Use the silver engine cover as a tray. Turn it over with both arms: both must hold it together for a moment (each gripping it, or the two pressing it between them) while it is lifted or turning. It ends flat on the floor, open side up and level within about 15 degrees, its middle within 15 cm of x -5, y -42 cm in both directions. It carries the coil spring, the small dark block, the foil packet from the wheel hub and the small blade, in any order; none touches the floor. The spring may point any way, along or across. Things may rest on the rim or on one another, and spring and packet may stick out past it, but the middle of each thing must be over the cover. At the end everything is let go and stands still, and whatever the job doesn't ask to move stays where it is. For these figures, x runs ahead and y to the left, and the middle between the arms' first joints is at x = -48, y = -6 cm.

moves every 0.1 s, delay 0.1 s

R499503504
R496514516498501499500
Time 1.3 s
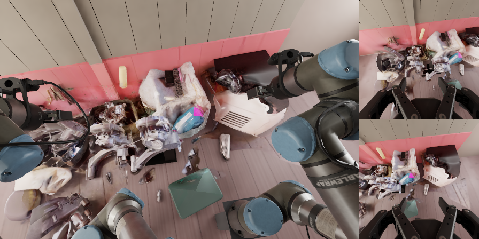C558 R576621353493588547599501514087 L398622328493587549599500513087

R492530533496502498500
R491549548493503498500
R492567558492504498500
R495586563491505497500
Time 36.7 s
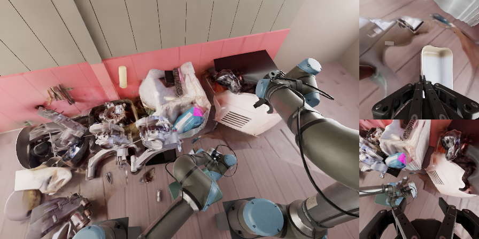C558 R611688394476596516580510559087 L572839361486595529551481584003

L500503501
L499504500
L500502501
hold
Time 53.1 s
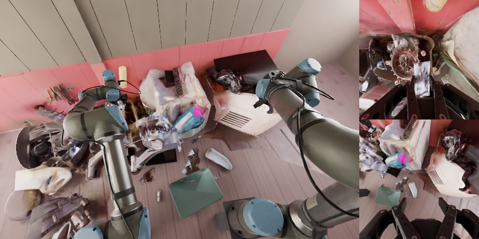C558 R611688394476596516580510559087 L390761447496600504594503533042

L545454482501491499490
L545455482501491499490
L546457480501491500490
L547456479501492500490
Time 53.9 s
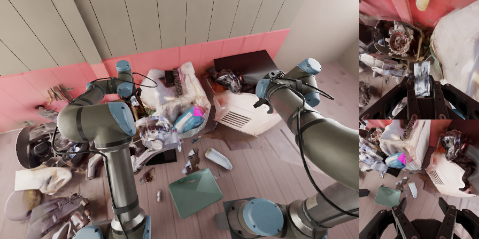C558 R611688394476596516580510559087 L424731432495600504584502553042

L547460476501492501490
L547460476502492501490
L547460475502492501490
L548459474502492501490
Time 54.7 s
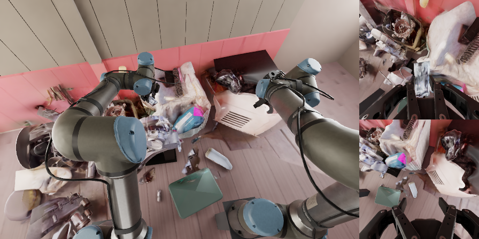C558 R611688394476596516580510559087 L458703414492599506572502570042

L547461470502492501490
L547461470502491501490
L545461470502492501490
L544462470502492501490
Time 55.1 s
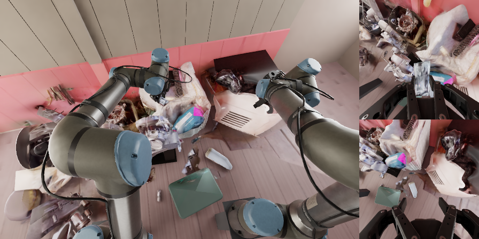C558 R611688394476596516580510559087 L475690403490599507564501577042

L544461470502492501490
L545461468502492501490
L544461467502492501490
L543461466502492501490
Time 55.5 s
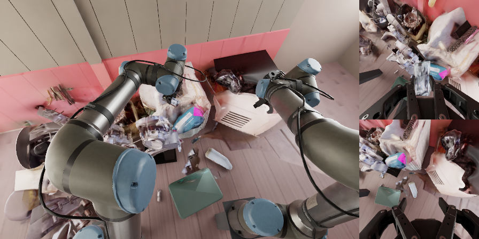C558 R611688394476596516580510559087 L492677392487599507556501583042

L542461465502492501490
L542461465502492500490
L540461464502492500490
L538462464502492500490
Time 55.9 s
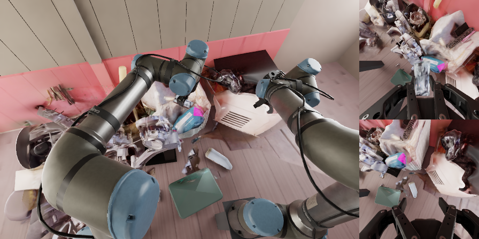C558 R611688394476596516580510559087 L507664379486599508547500588042

L532467467502493501490
L526472471501494500490
L514483484501496500490
L506491493
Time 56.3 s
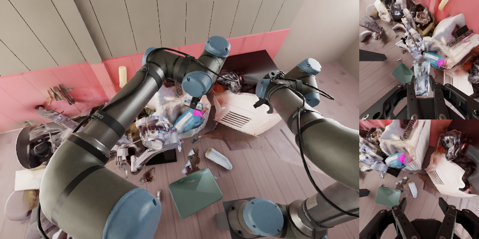C558 R611688394476596516580510559087 L518654368484598508540499592042

L500497500
L500497500
L500497500
L500498500
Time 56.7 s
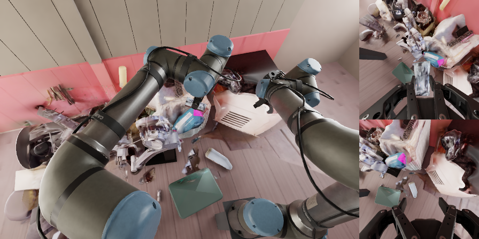C558 R611688394476596516580510559087 L519653367484598508539499592042

hold
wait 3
L503506502
L512523509499501501490
L526550517497503501490
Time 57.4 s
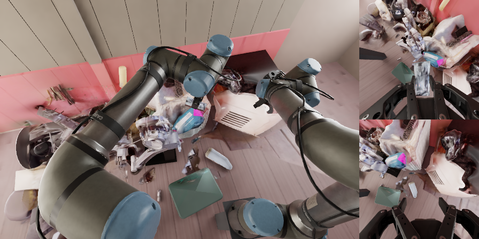C558 R611688394476596516580510559087 L520653367484598508539498592042

L539579524495504502490
L548603525495505502490
L553624521494505503490
L554642513494505503490
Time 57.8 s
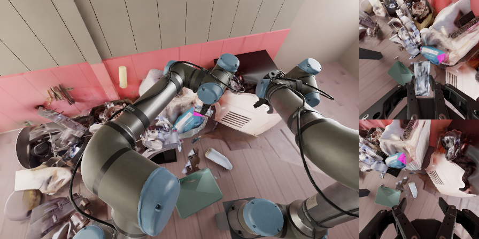C558 R611688394476596516580510559087 L534682375482598504543504590042

L535597506495503502490
L532603498496503503490
L532619490495504503490
L527607490496504503490
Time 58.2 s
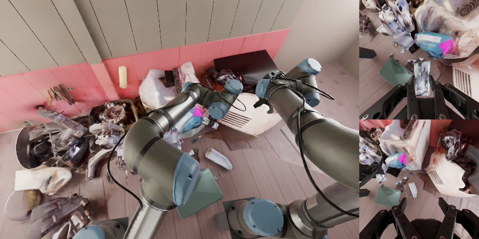C558 R611688394476596516580510559087 L548722377479598499547511588042

L521603483496504502490
L518609476496504503490
L514597478496503503490
L508585476496503502490
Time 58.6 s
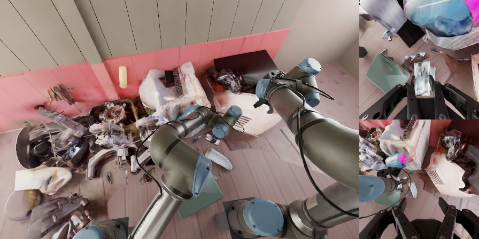C558 R611688394476596516580510559087 L557763371476597495551517584042

L505580475497503502490
L505592469497503502490
L502558478498502502490
L499526490
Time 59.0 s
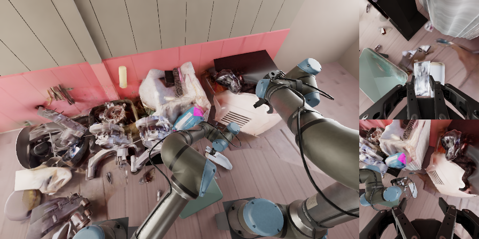C558 R611688394476596516580510559087 L559791362473596493553521582042

L500508497
L499502499
L499502499
L499503498
L499503498
L499502499
